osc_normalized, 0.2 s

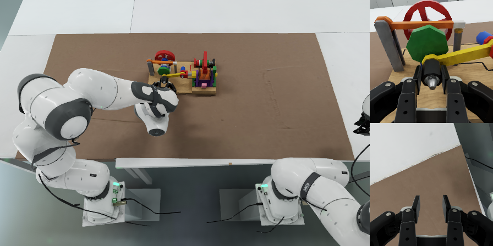R 213 -715 143, 0 -2 -100, -91 41 -1, 38. L 515 129 73, 96 -3 -27, -5 -100 -8, 31. Camera -179 1 1049, 42 2 -91, 0 -100 -2

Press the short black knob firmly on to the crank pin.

[0.000, 0.000, 0.000, 0.000, 0.000, 0.000, 0.14, 0.000, 0.000, 0.003, 0.000, 0.000, 0.000, 0.31]
